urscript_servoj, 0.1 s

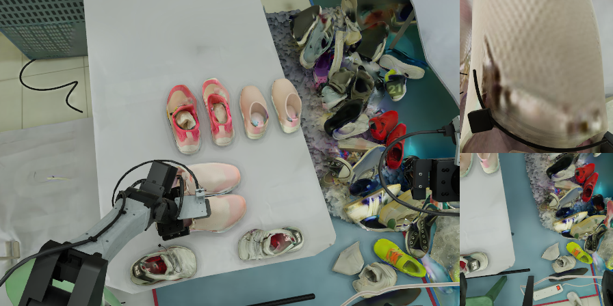R joints -12 77 98 -84 -6 -10, 276 -352 419, 47 0 -88, -1 -100 -1, 98. L joints -23 107 56 -29 16 58, 294 138 100, 5 -31 -95, -99 -13 -1, 74. Camera 98 32 1052, 35 -3 -93, -7 -100 0
servoj([-0.2177, 1.3438, 1.7102, -1.4601, -0.1060, -0.1819]) # right
rq_move(0) # right
servoj([-0.3998, 1.8615, 0.9744, -0.5095, 0.2723, 1.0197]) # left
rq_move(63) # left

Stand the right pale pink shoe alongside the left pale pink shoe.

servoj([-0.4016, 1.8594, 0.9723, -0.5183, 0.2959, 1.0170]) # left
rq_move(79) # left
